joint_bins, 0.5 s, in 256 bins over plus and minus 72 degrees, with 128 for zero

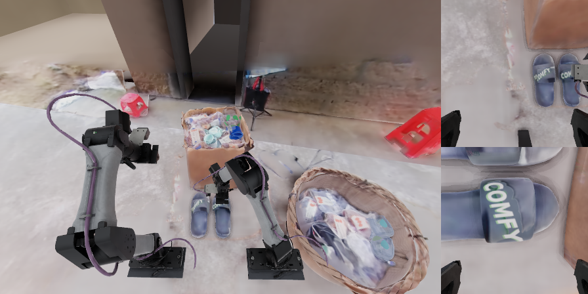R joints 32 135 70 -19 0 -59, 330 -19 169, 9 6 -99, 100 2 10, 89. L joints 12 76 91 -78 6 10, 283 272 577, 45 -1 -89, 0 -100 1, 89. Camera -125 -25 1107, 66 1 -75, 1 -100 -1

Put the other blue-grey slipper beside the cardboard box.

128 128 128 127 128 128 255 128 128 128 128 128 128 255
